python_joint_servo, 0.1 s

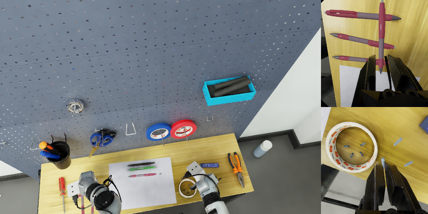R joints -41 -34 28 29 3 59 37, 281 -224 47, 17 6 -98, 55 -83 4, 4. L joints -79 3 120 32 16 31 49, 277 241 54, -4 11 -99, 97 25 -1, 19. Camera 73 -33 1132, 49 -3 -87, -5 -100 1
right.servo_j([-0.718, -0.601, 0.483, 0.498, 0.056, 1.033, 0.641])
right.gripper.move(0.004)
left.servo_j([-1.374, 0.049, 2.096, 0.560, 0.285, 0.533, 0.863])
left.gripper.move(0.019)

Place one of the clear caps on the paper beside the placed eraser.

right.servo_j([-0.741, -0.574, 0.583, 0.429, 0.004, 0.981, 0.644])
right.gripper.move(0.001)
